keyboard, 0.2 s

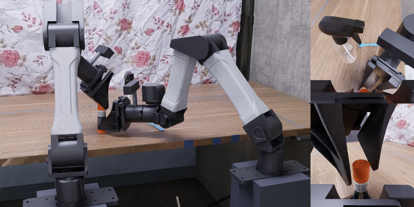R -172 410 1222, -97 6 23, 23 0 97, 24. L -171 336 1223, 64 70 31, 45 -1 -89, 48. Camera 430, 0 26 96, 100 0 0

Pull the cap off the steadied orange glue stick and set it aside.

R> d1 f2 x24 L> r2 x2
